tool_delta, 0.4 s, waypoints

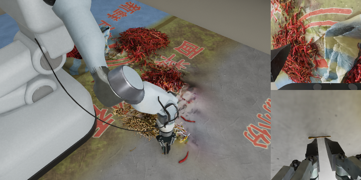R 151 978 518, 8 96 -27, 96 0 28, 14. L -277 788 1256, 58 81 -1, -81 58 -13, 101. Camera 990, 0 72 70, 100 0 0

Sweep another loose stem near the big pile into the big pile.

R524499493500504499501 L499500499498500501501
